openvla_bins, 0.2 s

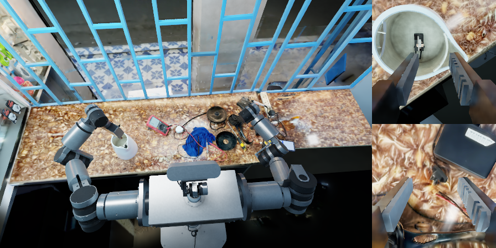R 470 -4 1405, 28 30 91, 35 85 -39, 39. L -402 74 1215, 15 48 86, 84 39 -37, 27. Camera 1332, -2 -47 -88

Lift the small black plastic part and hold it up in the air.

128 129 129 128 128 128 124 128 128 128 128 128 128 89
